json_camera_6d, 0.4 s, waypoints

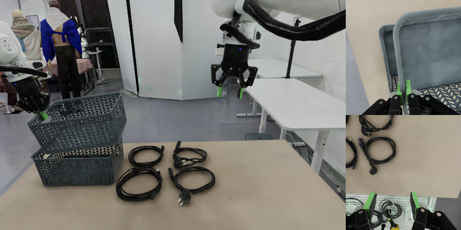R 183 -63 722, -6 93 37, 100 6 2, 56. L -499 7 863, 25 87 42, 97 -23 -11, 5. Camera 569, -3 -93 -37
{"right": {"position": [0.183, -0.063, 0.722], "rotation": [0.002, -0.375, 0.927, 0.998, 0.057, 0.021], "gripper": 0.056}, "left": {"position": [-0.499, 0.007, 0.863], "rotation": [-0.005, -0.435, 0.900, 0.967, -0.231, -0.106], "gripper": 0.005}}

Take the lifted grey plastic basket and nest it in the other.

{"right": {"position": [0.183, -0.063, 0.722], "rotation": [0.002, -0.376, 0.927, 0.998, 0.056, 0.021], "gripper": 0.056}, "left": {"position": [-0.529, 0.031, 0.867], "rotation": [0.005, -0.425, 0.905, 0.968, -0.225, -0.111], "gripper": 0.000}}
